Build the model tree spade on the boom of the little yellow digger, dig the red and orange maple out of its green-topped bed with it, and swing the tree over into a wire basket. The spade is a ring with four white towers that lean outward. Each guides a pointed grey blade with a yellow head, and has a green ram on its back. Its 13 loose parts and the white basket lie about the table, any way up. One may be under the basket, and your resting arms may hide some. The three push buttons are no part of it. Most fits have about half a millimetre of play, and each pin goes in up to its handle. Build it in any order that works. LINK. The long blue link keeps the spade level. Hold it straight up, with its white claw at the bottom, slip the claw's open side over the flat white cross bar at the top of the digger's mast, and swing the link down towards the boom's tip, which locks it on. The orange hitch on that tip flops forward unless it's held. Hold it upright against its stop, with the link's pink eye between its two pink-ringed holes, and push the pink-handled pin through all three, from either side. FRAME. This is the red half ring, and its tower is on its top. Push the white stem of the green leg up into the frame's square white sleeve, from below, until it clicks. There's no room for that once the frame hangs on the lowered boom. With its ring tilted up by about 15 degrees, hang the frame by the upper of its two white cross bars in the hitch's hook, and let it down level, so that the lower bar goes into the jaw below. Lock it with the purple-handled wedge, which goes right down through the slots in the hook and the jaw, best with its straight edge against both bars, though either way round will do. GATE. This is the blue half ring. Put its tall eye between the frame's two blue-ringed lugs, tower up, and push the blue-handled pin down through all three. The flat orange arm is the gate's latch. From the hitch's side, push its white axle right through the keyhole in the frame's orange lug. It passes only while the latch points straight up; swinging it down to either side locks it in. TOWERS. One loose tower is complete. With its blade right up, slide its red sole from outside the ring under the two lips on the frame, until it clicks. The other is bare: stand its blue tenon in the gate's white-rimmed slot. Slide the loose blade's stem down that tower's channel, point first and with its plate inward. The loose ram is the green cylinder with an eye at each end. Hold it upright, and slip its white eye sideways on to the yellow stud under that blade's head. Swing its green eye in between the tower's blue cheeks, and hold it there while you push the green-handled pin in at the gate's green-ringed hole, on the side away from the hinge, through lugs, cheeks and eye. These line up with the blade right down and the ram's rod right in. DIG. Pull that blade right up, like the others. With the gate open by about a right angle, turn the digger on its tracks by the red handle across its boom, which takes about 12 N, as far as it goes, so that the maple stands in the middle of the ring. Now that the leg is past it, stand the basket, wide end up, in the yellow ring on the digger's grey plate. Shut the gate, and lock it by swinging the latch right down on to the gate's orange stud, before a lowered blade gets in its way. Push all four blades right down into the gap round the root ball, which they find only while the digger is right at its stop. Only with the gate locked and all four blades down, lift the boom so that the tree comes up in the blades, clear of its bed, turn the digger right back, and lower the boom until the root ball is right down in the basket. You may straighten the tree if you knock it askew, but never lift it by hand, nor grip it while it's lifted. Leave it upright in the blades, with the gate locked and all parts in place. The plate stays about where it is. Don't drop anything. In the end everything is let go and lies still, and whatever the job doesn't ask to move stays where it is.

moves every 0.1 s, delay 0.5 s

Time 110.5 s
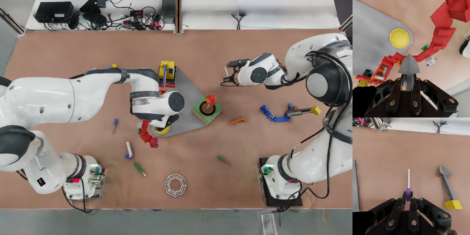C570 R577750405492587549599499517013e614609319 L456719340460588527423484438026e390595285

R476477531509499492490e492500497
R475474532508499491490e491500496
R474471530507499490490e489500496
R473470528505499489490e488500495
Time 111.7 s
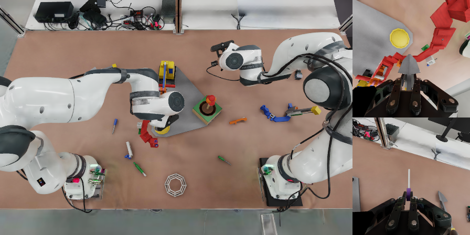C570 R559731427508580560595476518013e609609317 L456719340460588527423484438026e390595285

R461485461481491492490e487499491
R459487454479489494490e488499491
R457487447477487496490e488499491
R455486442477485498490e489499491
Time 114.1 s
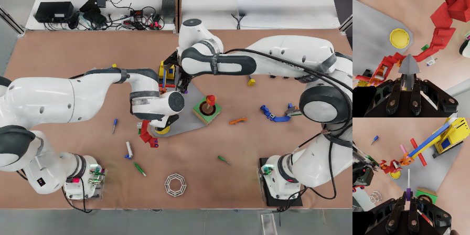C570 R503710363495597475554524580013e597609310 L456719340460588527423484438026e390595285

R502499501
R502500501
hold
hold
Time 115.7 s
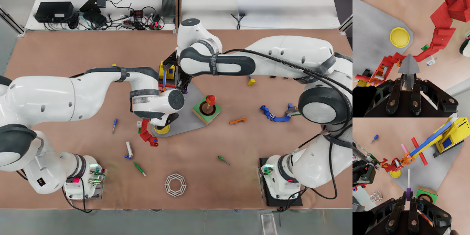C570 R503709362496596474555524580013e596609309 L455719342460588526423483438026e390595286

L502502512
L502503513
L501503514
L501503514
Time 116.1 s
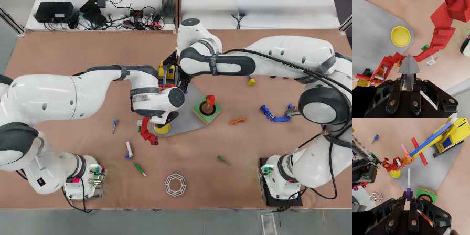C570 R503709362496597474555524580013e596609309 L456719344460588525423483438026e391595286

L500506513
L500508511
L500509509
L500510508
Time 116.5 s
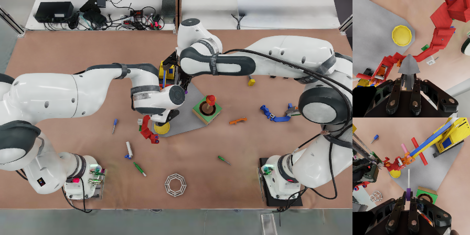C570 R503709362496597474555524580013e596609309 L456719346460588525423483438026e391596287

L500511508
L500512507
L500515507
L499517507
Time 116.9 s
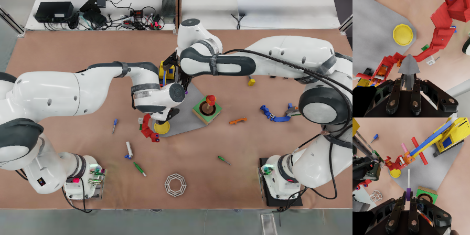C570 R503709362496597474554524580013e596609309 L456720347460589524424482438026e392596288

L499517506
L499515505
L499513503
L499509502
L499508502
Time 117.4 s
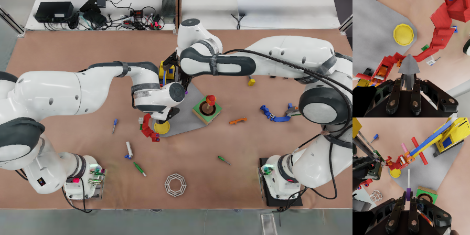C570 R503709362496597474554524580013e596608309 L457721348461589524424483438026e393596289

L499507502
L499505501
L499504501
L500504501
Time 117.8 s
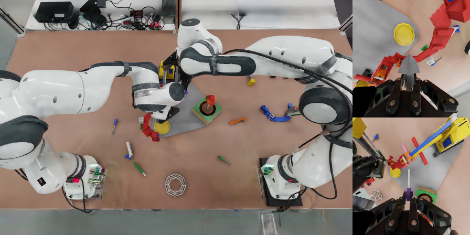C570 R503709362496597474554524580013e596608309 L457723349461589523424483438026e394597290

L500503501
L500500500
hold
hold
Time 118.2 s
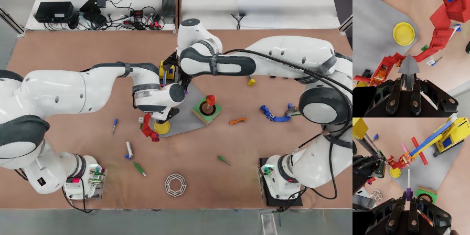C570 R503709362496597474555524580013e596608309 L456724349460588525423483438026e394597290

hold
L500504500503500500490
L500507499506500499490
L500510499509500499490
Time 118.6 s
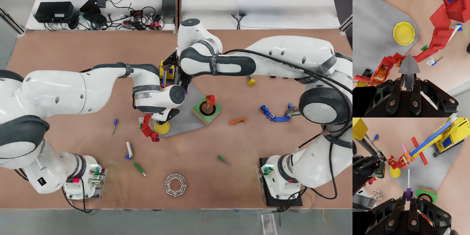C570 R503709362496597474554524580013e596608309 L456724349460588526423483438026e394597290

L501511499510500498490
L500511499510500498490
L500511500510500499490
L500511500510500499490
L501511500511500499490
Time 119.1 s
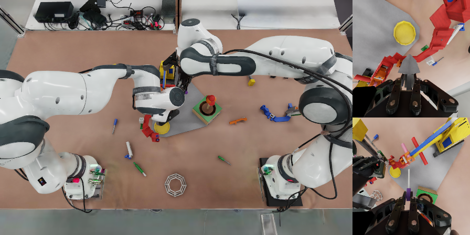C570 R503709362496597474555524580013e596608309 L456725349461587530423487437026e394597290

L501510501510500499490
L501509501510499499490
L501507501506499499490
L501505502504500500490
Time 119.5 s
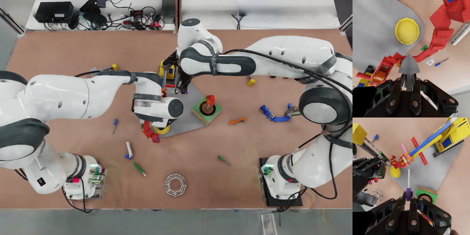C570 R503709362496597474555524580013e596608309 L456728348462584539423495436026e395597289

L500505502
L500505502
L500505502
L500505502
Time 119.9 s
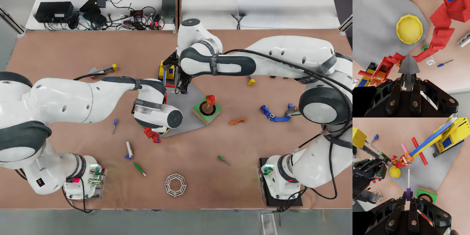C570 R503709362496597474555524580013e596608309 L456730348463580547423501436026e396598289

L500505502
L500505502
L500503501
L500500500500500500490
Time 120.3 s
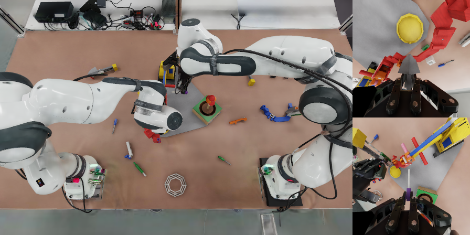C570 R503709362496597474555524580013e596608309 L456730348463580548422502437026e396598288

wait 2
L500500500500500500514
L500500500500500500512
L500500500500500500512
L499499501500500500505
L499498502
L499496502
L499496502
L500496501
